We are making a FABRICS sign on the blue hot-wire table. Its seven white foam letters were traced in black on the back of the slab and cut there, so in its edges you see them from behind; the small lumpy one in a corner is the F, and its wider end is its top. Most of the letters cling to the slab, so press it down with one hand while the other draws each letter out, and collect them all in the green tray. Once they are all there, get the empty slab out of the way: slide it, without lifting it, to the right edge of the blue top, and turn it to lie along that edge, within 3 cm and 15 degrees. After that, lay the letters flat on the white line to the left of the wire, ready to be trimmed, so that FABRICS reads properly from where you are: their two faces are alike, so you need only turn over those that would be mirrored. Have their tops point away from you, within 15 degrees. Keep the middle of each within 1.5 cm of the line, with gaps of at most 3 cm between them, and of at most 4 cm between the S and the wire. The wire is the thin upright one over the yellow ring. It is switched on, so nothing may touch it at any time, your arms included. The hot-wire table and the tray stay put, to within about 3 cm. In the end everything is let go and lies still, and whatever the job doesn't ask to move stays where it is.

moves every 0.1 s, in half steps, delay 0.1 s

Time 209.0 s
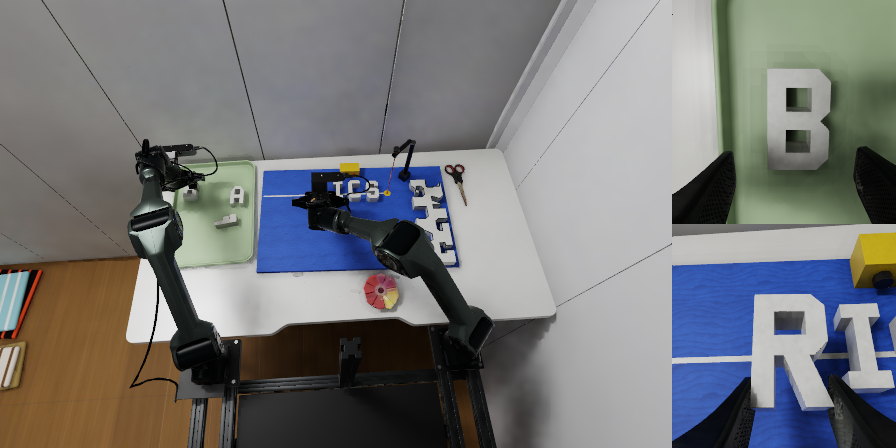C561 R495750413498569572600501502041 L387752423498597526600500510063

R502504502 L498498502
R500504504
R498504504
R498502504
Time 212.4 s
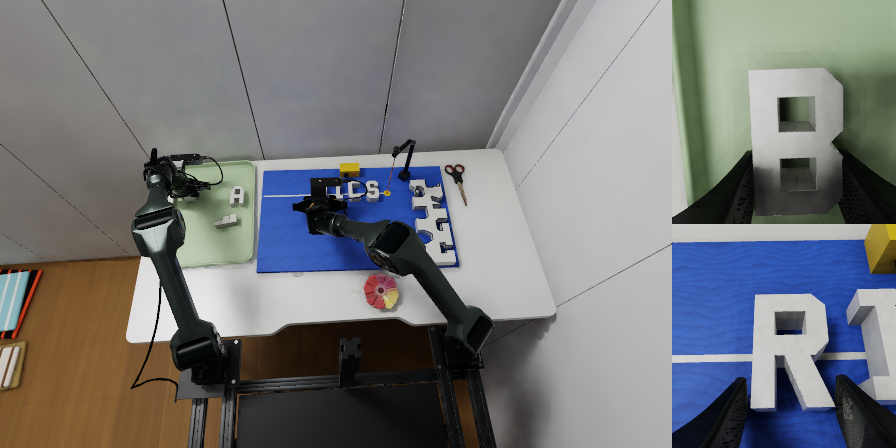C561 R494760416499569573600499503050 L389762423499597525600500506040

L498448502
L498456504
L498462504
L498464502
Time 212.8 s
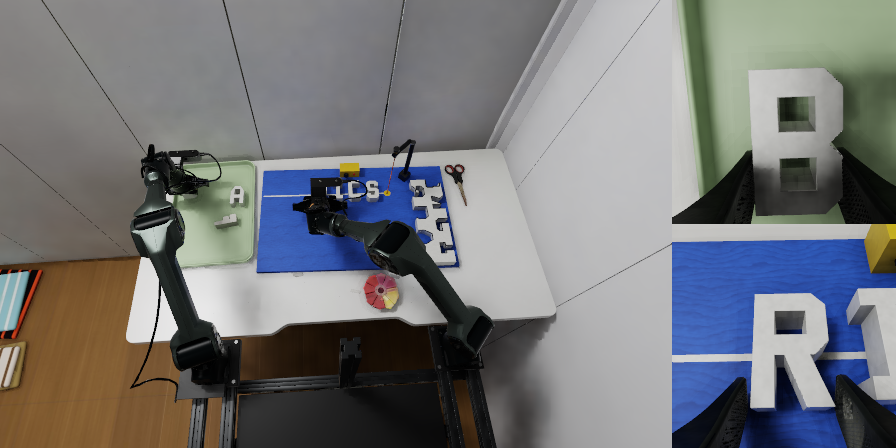C561 R494760416499569573600499503050 L389758424499597526600500505040

L496462502
L496460502
L496460502
L498466502
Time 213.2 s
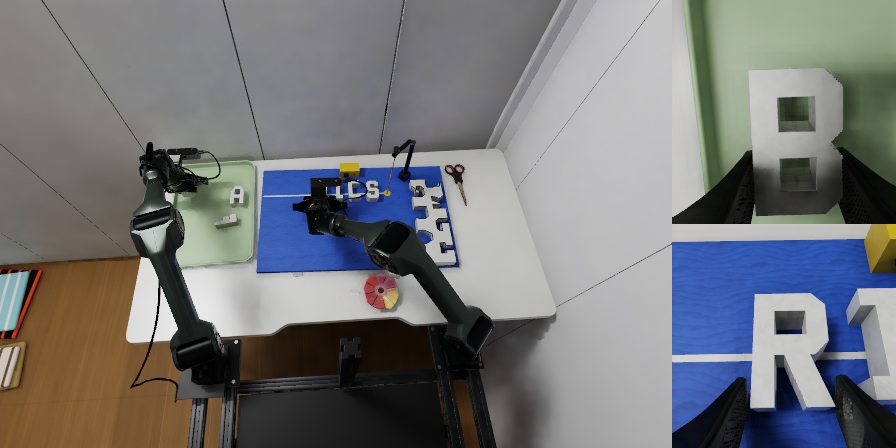C561 R494760416499569573600499503050 L389755424499597525600499505040

L498472502
L496476502
L496478504
L496478504
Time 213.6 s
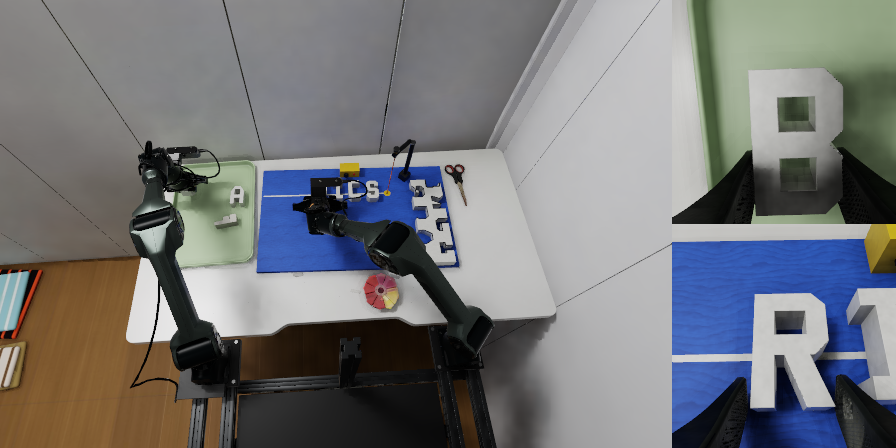C561 R494760416499569573600499503050 L389754424499597526600499505040

L496482502
L496490500
L498496500
hold
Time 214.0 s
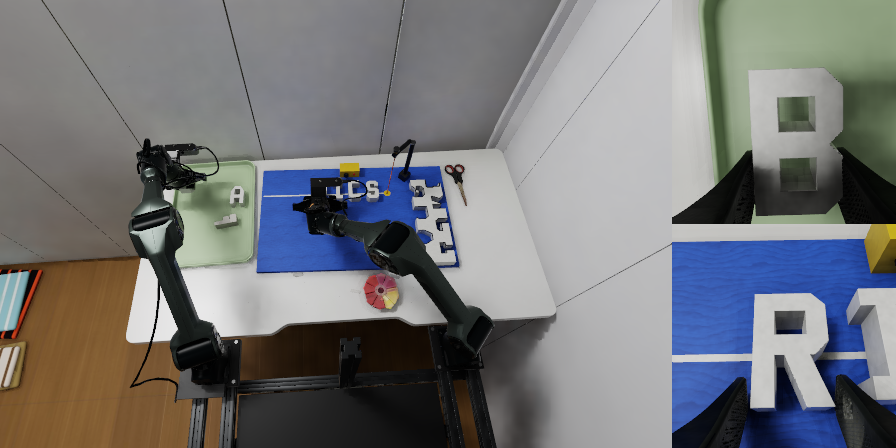C561 R494760416499569573600499503050 L389752424499596527600500506040

hold
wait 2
R502484494 L518498499
R503468490 L536492498
R501448480 L560490496
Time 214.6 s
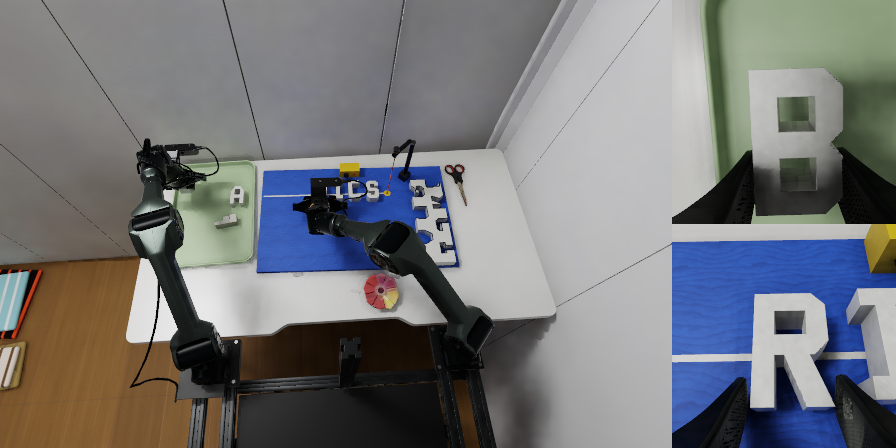C561 R494759415499569573600499503050 L390751424498597526600500506040

R502434472 L582488497
R504440472 L578490499
R506450462 L578492501
R511458455496500498500 L578492499502502500490
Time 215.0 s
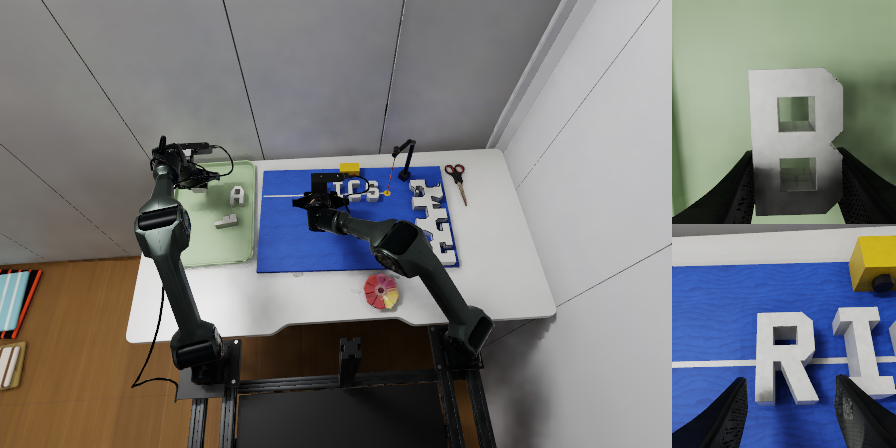C561 R495749413498568573600500502050 L402749423499597525600500506040

R517462451 L586494497
R512472463 L562496500
R524480467496500498500 L564498500
R538486468494502498500 L570498498
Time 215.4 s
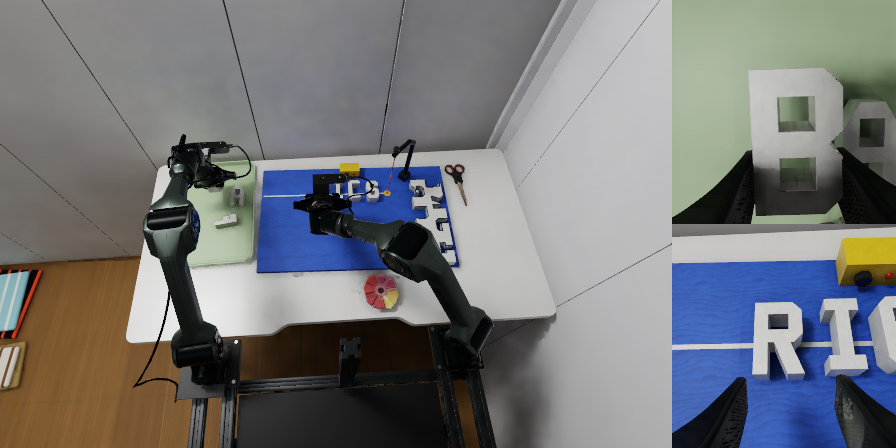C561 R497745407498569572600499503050 L414747422499597525600500505040

R548486463492502498500 L580498497
R534486472494500502500 L568498498
R540486470494500502500 L570498498502502498490
R548486467494500504500 L574500496
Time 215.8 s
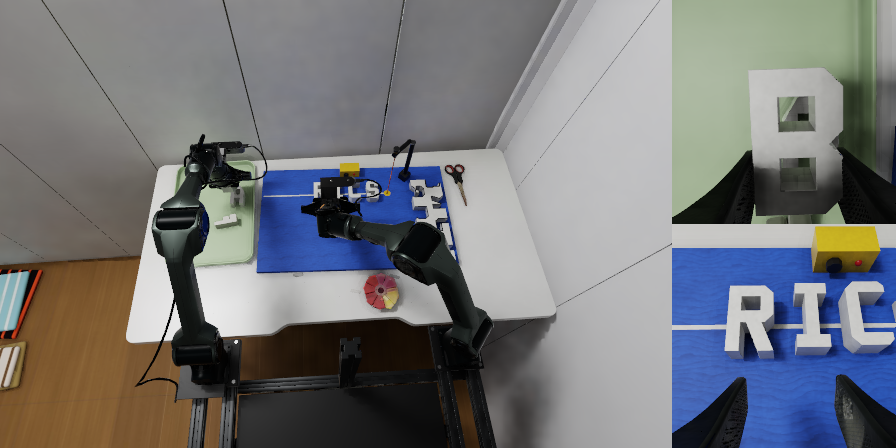C561 R504743402500571570600497503050 L426747421499597525600500505040

R561484460494500502500 L582500497
R546486471 L568500498
R548484471496500502500 L568502496
R554482467496498502500 L572502496
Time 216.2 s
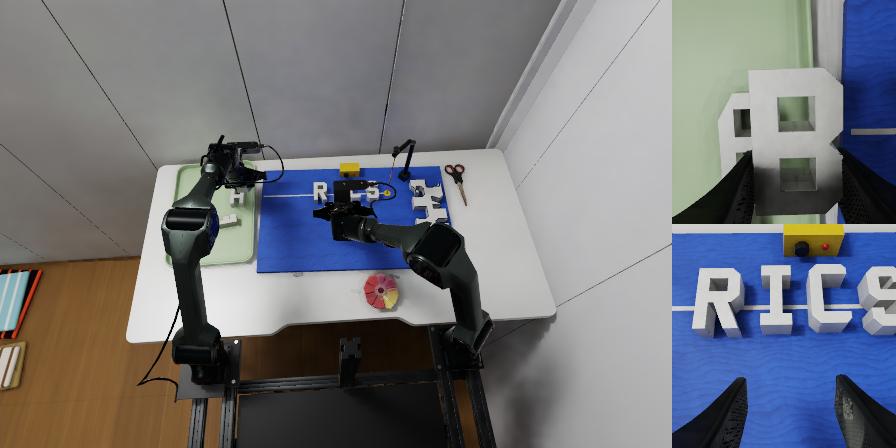C561 R512741397500573568600498502050 L437746421499597525600500504040

R566480460494498502500 L582502495
R550484469 L568502496
R550486467496498502500 L570502496500502498490
R554486463494498502500 L574506496
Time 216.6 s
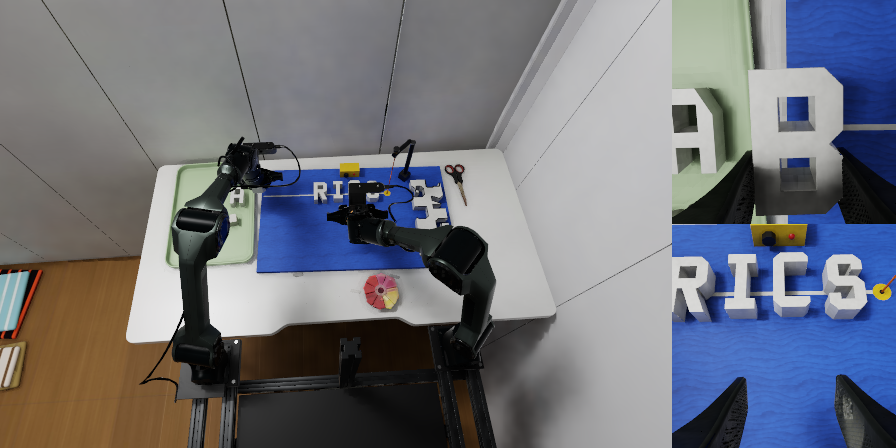C561 R522738392500575566600498503050 L449745420499596527600500504040

R567484456492498500500 L583510493
R550488467494498500500 L567516492
R552488465494498500500 L565518490
R559488459494498502500 L567518492498502502490
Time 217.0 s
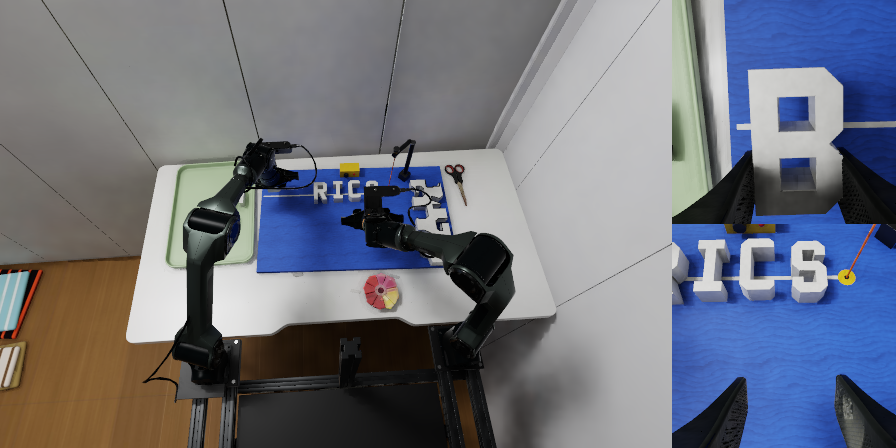C561 R532735387500577564600498503050 L461745420500596527600499504040

R571486452492498502500 L575518492
R575486450492498502500 L575520490
R573484450492498502500 L569524490
R573484452492498502500 L561524492496502500490
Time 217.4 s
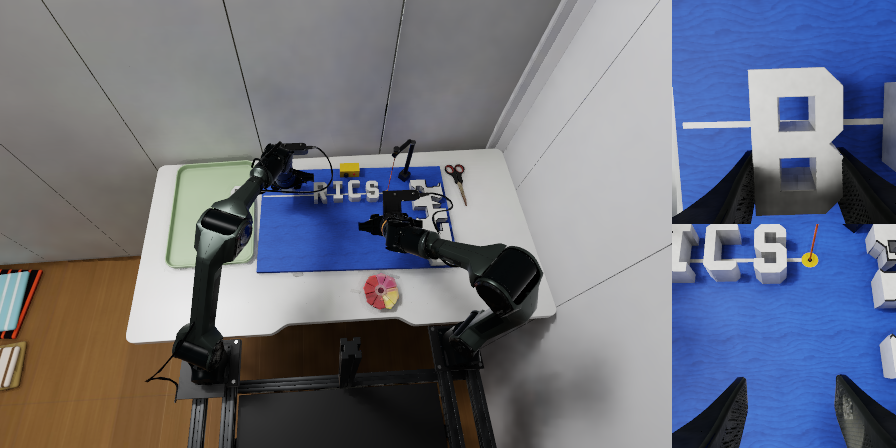C561 R544732379500579562600498503050 L473746419500596528600499503040

R571486452492498500500 L545530493
R571486450492496500500 L530536494
R571488450492496500500 L520540495
R575488448490498499500 L514546499
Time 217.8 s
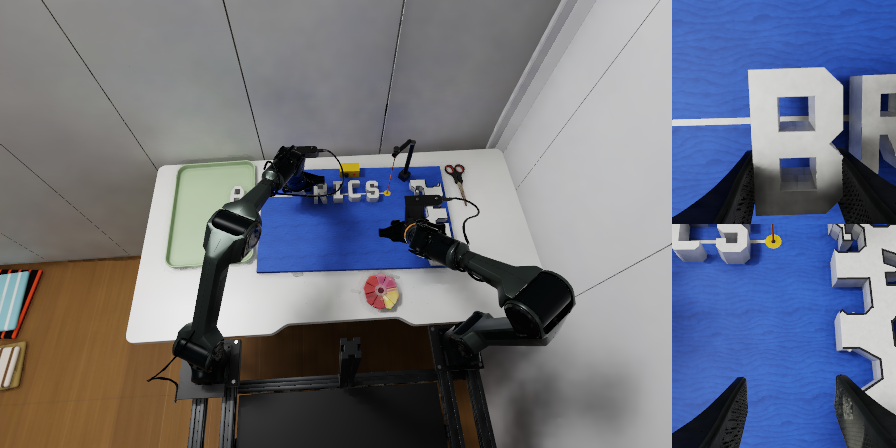C561 R556729372499581559600499504050 L478750418500597526600499503040

R573490448490498499500 L510548501
R569490450490498499500 L508546504
R544496465492498500500 L506536502
R534498470492498500500 L504534498
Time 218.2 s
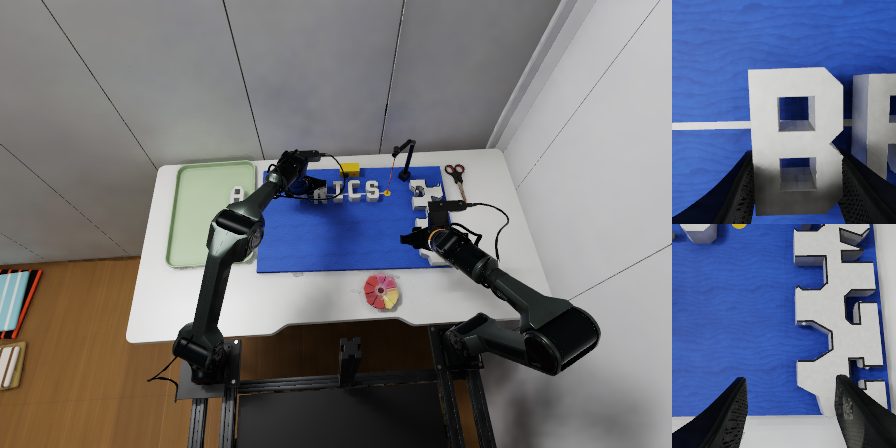C561 R568726366499583556600498504050 L479754419500596526600499503040

R530498474494498500500 L504532496
R532498472494498500500 L504532498
R528500474494498500500 L504530498
R523500477494498502500 L504528496
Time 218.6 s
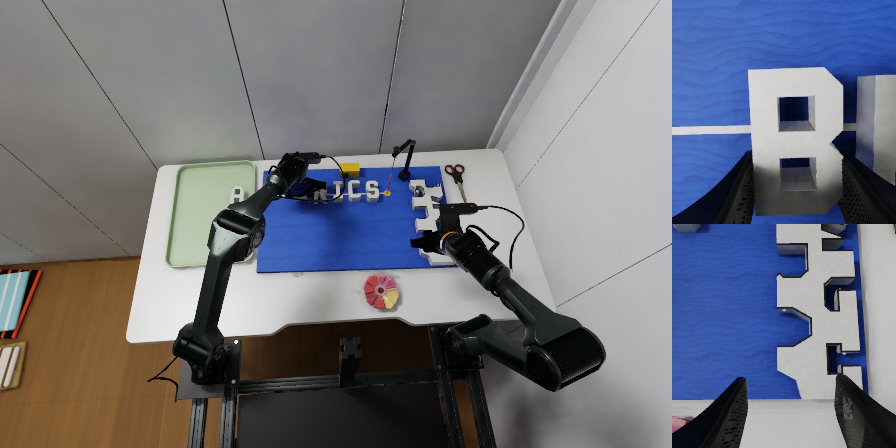C561 R573725363499584554600498504050 L479756419500596526600499503040

R513502483 L504524496
R509502485 L504522496
R509502485496498502500 L502522496
R511502485 L502522496
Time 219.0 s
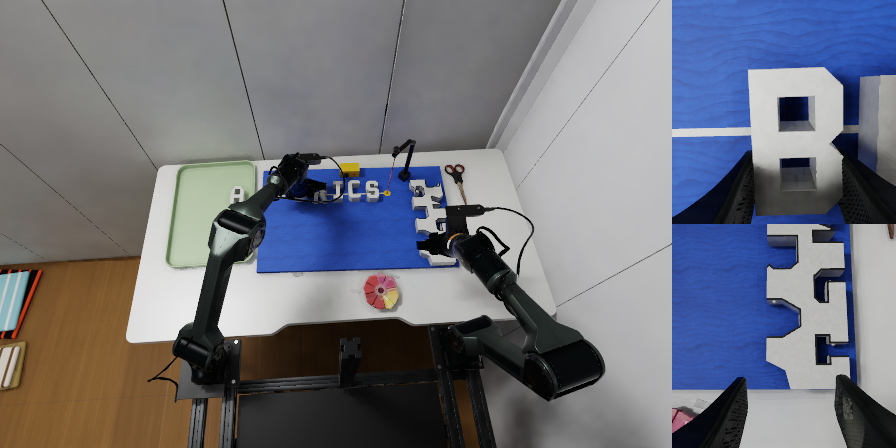C561 R575725361499585553600499504050 L479758419500596527600499503040

R511502485494498502500 L502518496
R509500485 L502512498
R505500488 L502506500
R500500494 L502504500
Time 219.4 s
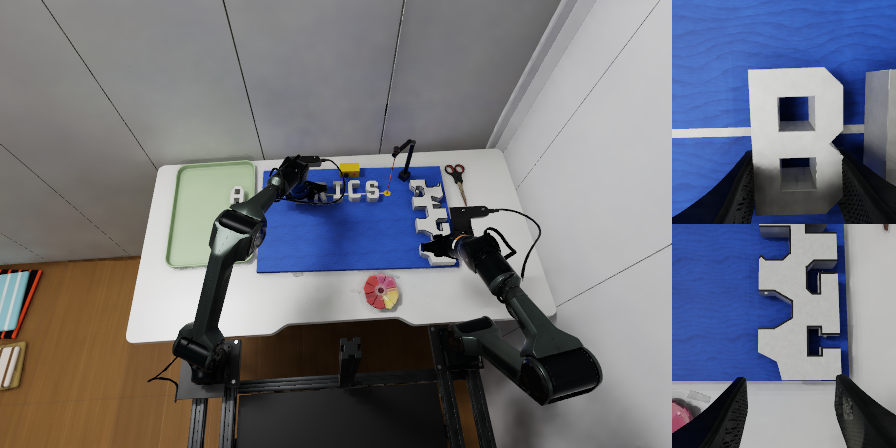C561 R578725359499586551600499505050 L479760418500597526600499503040

R496500496
R496500498
R496500498
R496500498
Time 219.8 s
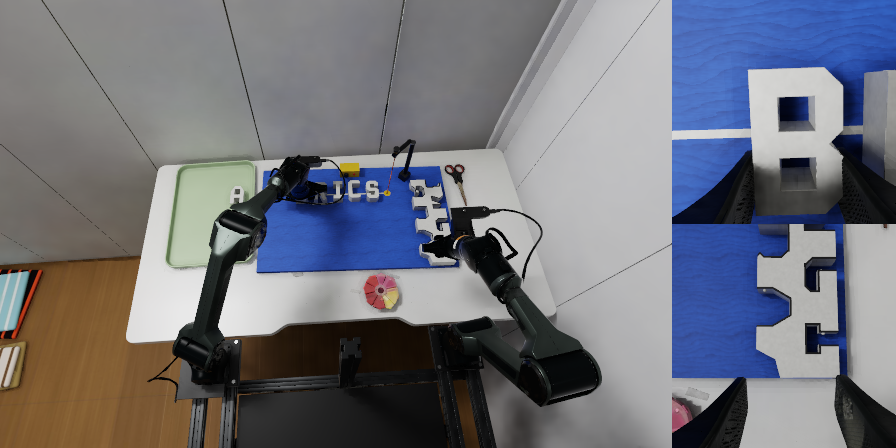C561 R578725359498586551600499505050 L479760418500597526600499503040

R496500498
L500502498500500500514
L500502500500500500510
L500502500500500500507
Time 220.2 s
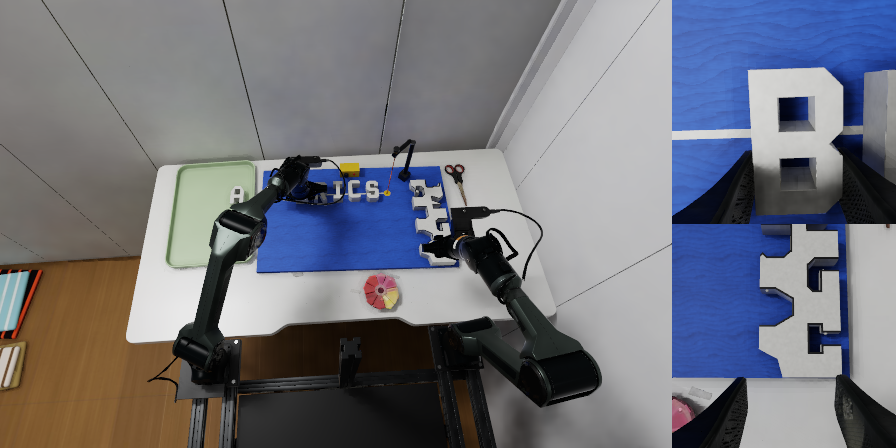C561 R577724359498586551600500505050 L479760418500597526600500502050

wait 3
L500480500
L500462498
L494438498
L490416499
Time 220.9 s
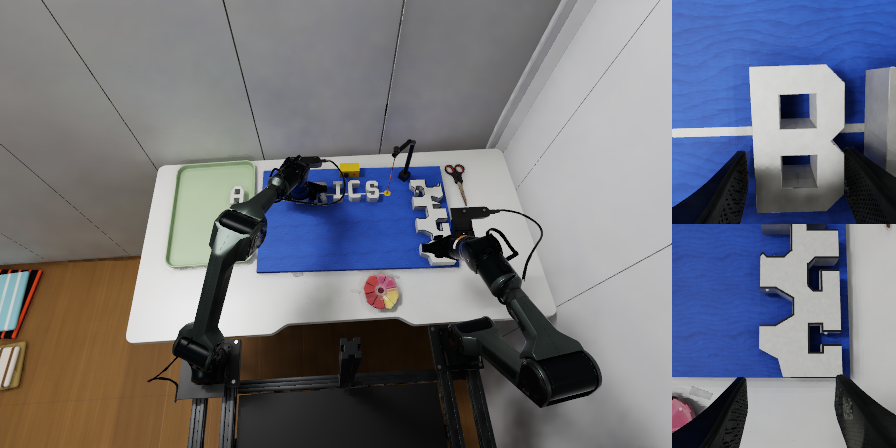C561 R577725359498586551600500505050 L479758418499597525600500503050

L466418502
L438430502498500500500
L444456501
L430476496494496500506
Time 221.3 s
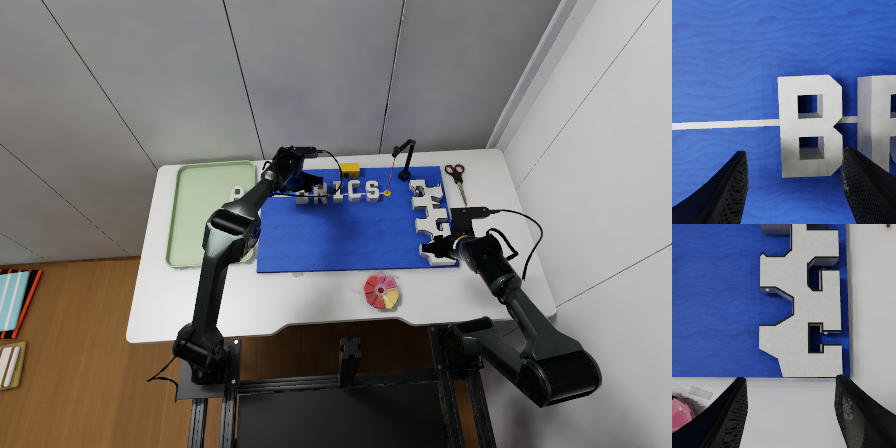C561 R577725359498586551600500505050 L473747419499596527600501502050

L422486493494498500506
L420486491
L414486497498500498505
L414486503500498496505
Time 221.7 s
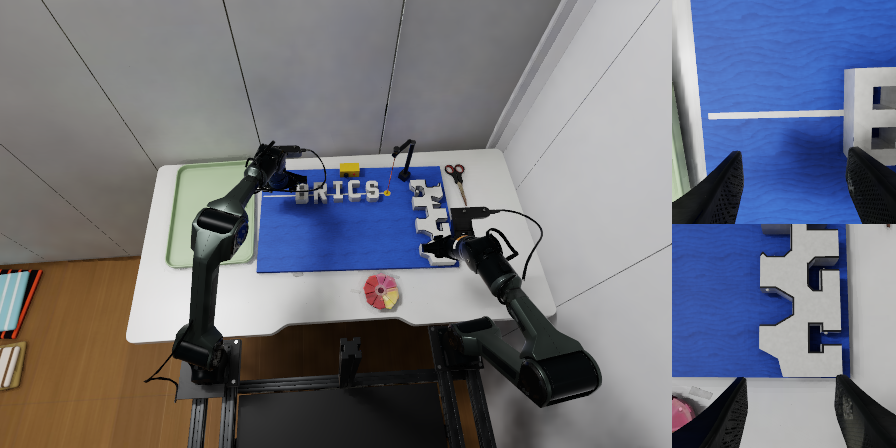C561 R577725359498586551600500505050 L461747418498597523600502503057

L412488505
L438488504
L438492502500500498505
L432494502500500498505
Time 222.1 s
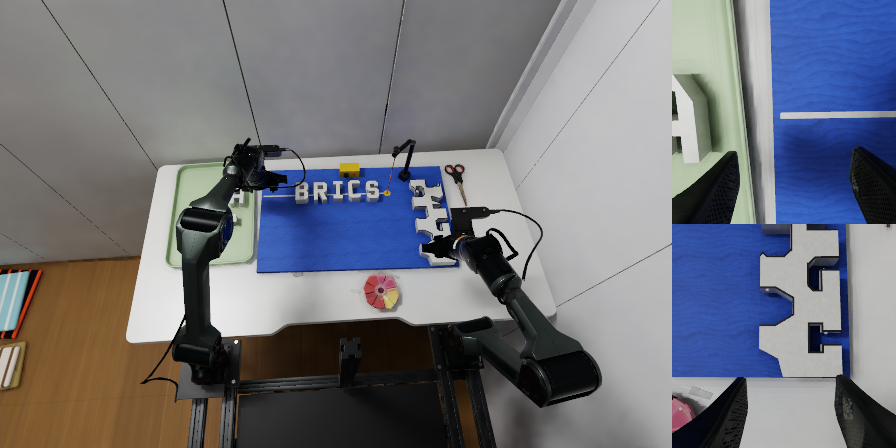C561 R577725359498586551600500505050 L448747418498597522600502504061

L424498501
L442494503
L448496503500498498500
L456498501
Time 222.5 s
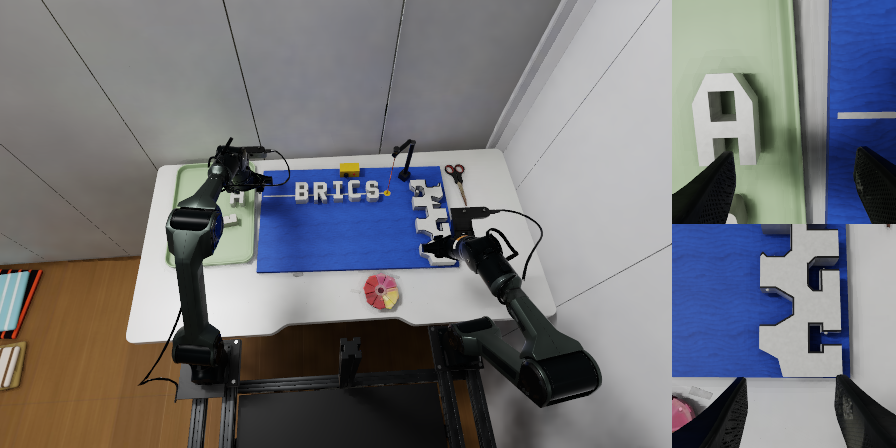C561 R577725359498586551600500505050 L437749418497598521600502504063

L460500502
L462504502
L466504500
L474504500498498498500
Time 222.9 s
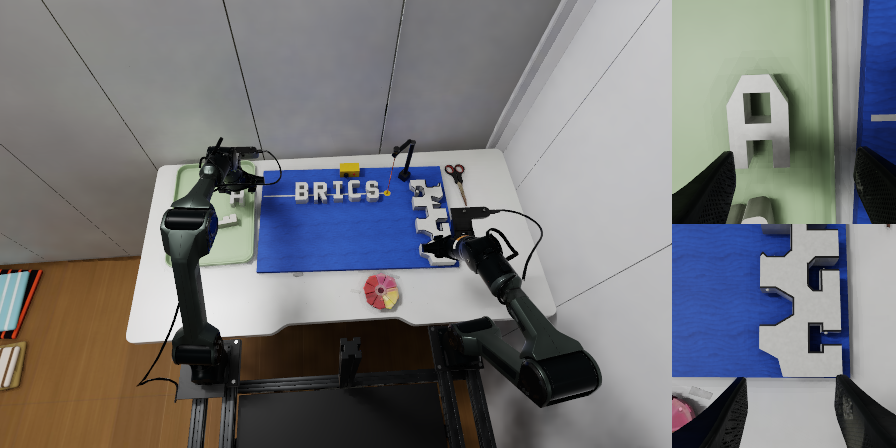C561 R577725359498586551600500505050 L432750418498598521600502504063

L480506499
L482506501
L482506499
L482506501
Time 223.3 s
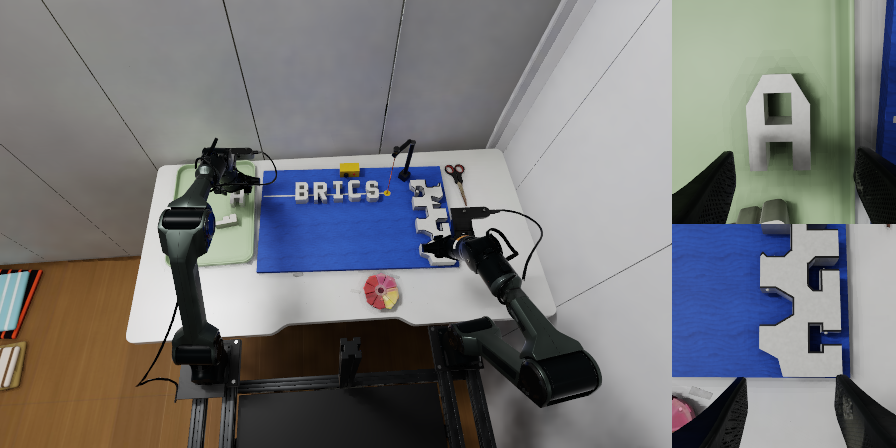C561 R577725359498586551600500505050 L429751418497598520600502504063

L484506501
L490504501
L494502502
hold
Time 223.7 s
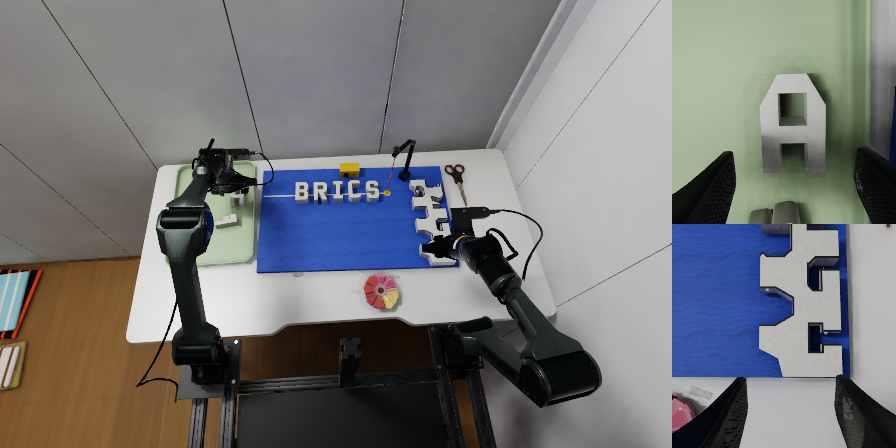C561 R577725359498586551600500505050 L427751418497598520600502504063

hold
L498514500
L498530500
L500548500
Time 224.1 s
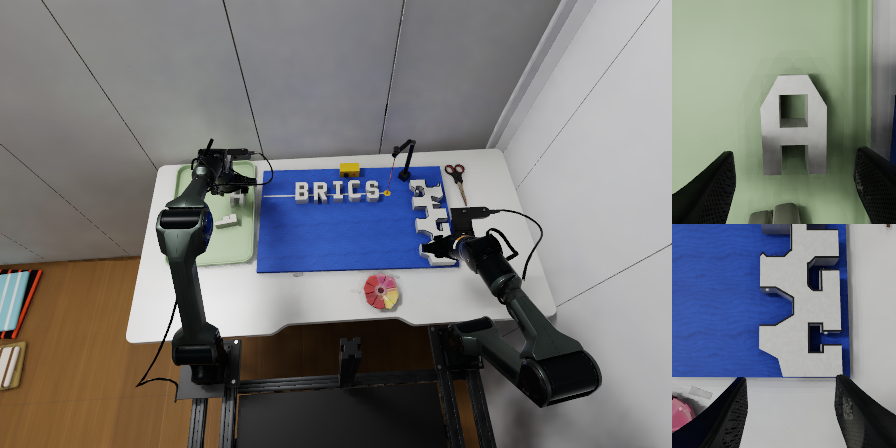C561 R577725359498586551600500505050 L427753418498598521600501504063

L500562498
L500554498
L500540498
L500520500
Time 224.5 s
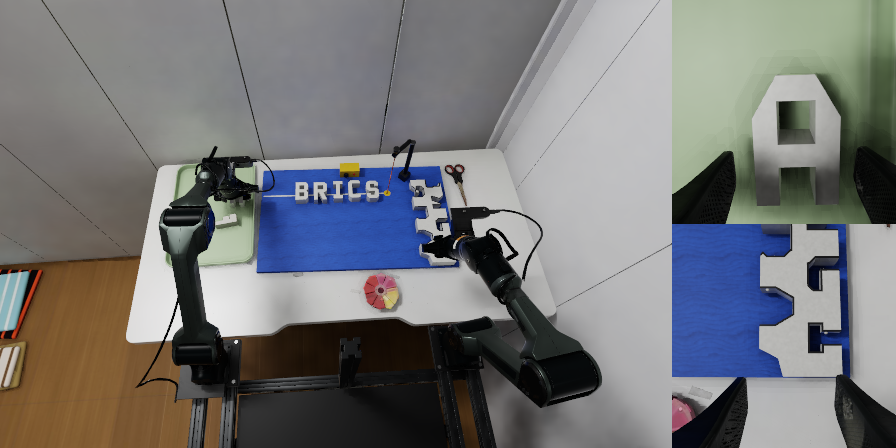C561 R577725359498586551600500505050 L427762418498598520600501504063

L500506500
L500502500500500498493
L500502498500500498493
L500502498498500498495
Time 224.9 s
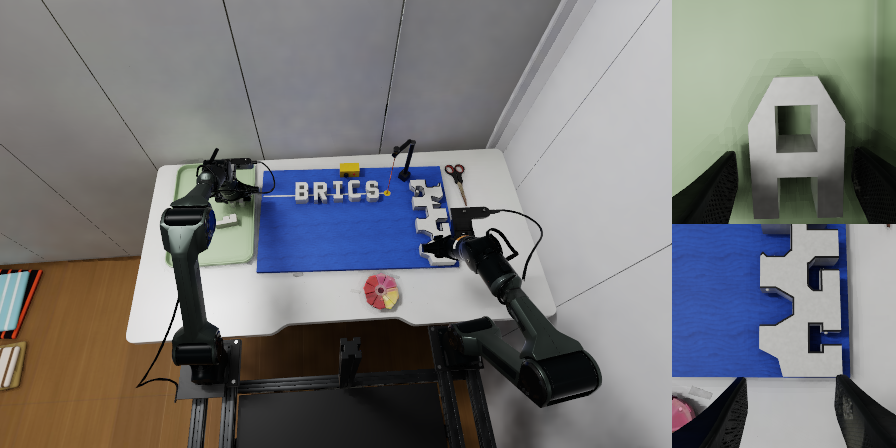C561 R577725359498586551600500505050 L427763418499598520600500504057

hold
hold
hold
L500498500500500500483
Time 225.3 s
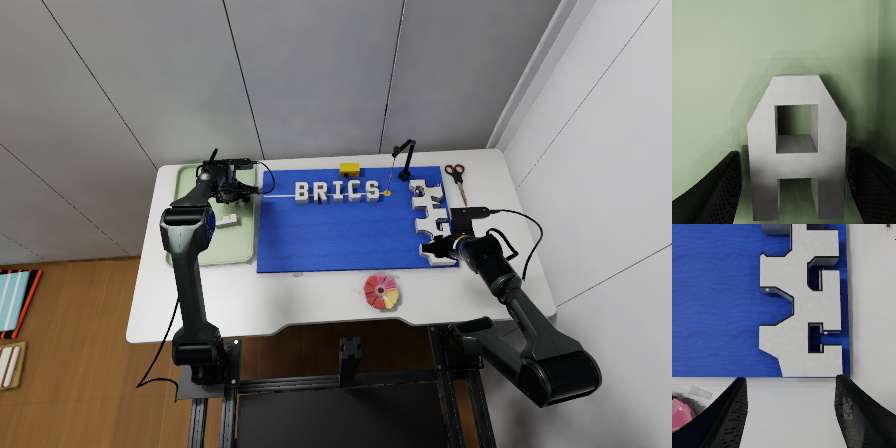C561 R577725359498586551600500505050 L427763418499598520600500504056

L500498500500500500483
L500498500500500500491
hold
hold
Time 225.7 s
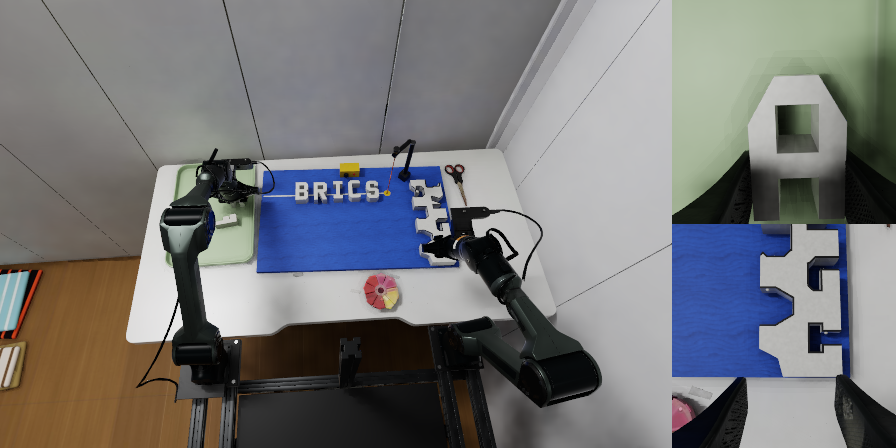C561 R577725359498586551600500505050 L427763418499598520600500504042

hold
L500496500500500500479
L500496500500500500479
L500470500500500500480
L500446500
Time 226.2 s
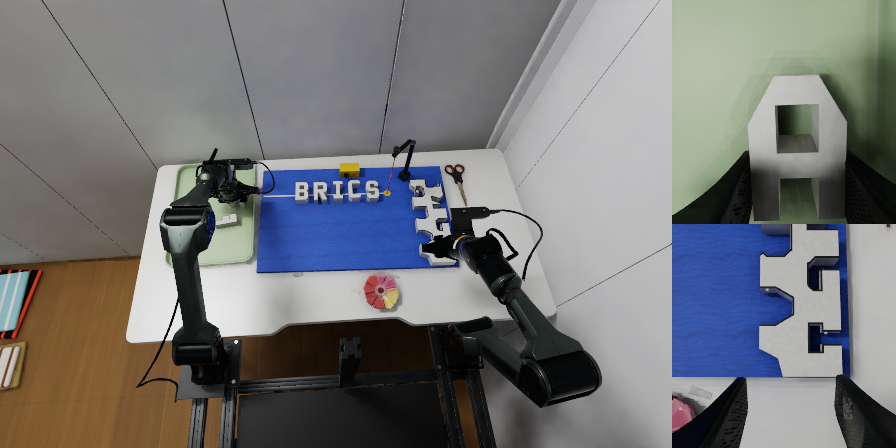C561 R577725359498586551600500505050 L427763418499598520600500504042

L500432500
L500426504
L500446506
L500468504
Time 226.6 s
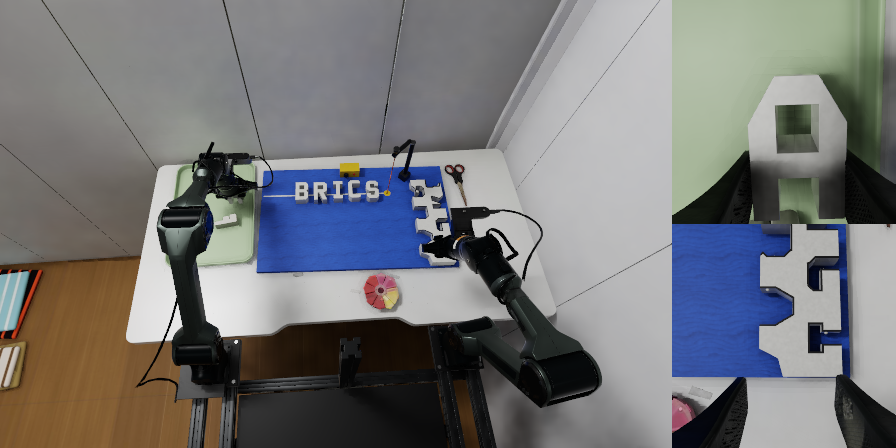C561 R577725359498586551600500505050 L427754417499598519600500504042

L500484502
L500488504
L500488504
L500488504
L500490504
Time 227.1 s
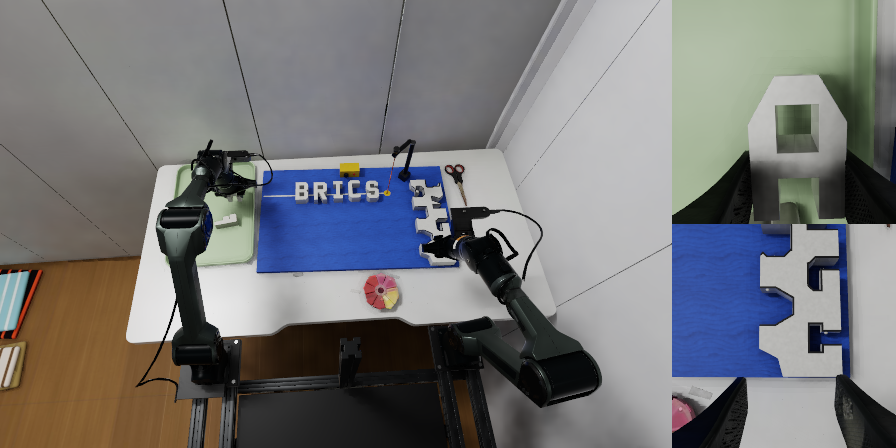C561 R577725359498586551600500505050 L427753417499598519600500504042

L500492502
L500496502
hold
hold
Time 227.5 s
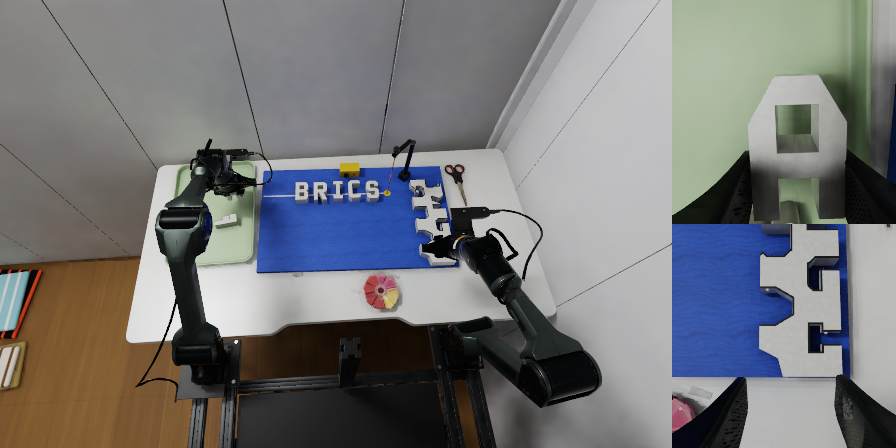C561 R577725359498586551600500505050 L427752418499598520600500504042

hold
L522492501
L542484500
L566480500
L586478501500502500490
L590478499
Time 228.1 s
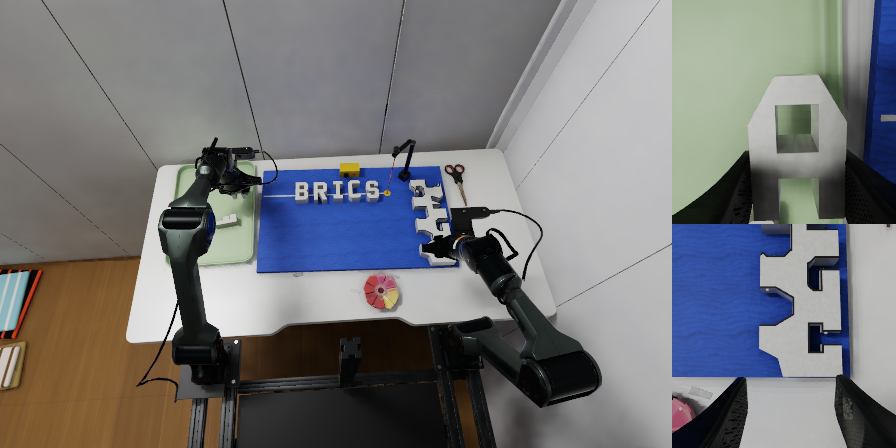C561 R577725359498586551600500505050 L435750418501598520600499505042

L590484499
L588492497498502502490
L588498497
L588512497
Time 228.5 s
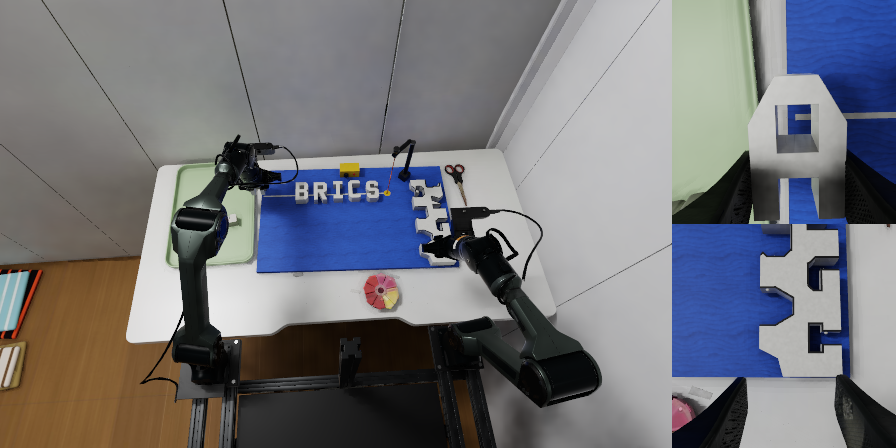C561 R577725359498586551600500505050 L450745419502598522600498503042

L584526495
L566528494496502504490
L546538495
L532546498
